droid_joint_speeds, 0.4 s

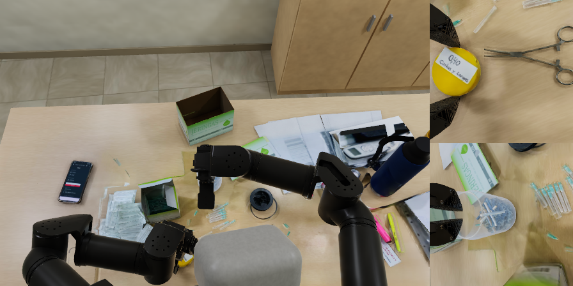R joints -80 -9 90 -81 41 -14 79, 520 76 126, 42 1 -91, 0 100 1, 11. L joints -60 52 -105 -142 -23 77 -66, 248 159 4, 0 0 -100, -94 34 0, 78. Camera 2 36 1196, 49 2 -87, 2 -100 -1

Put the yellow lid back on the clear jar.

[-0.06, -0.08, -0.09, -0.23, -0.09, 0.05, 0.19, 0.88, 0.00, 0.00, 0.00, 0.00, 0.00, 0.00, 0.00, 0.25]
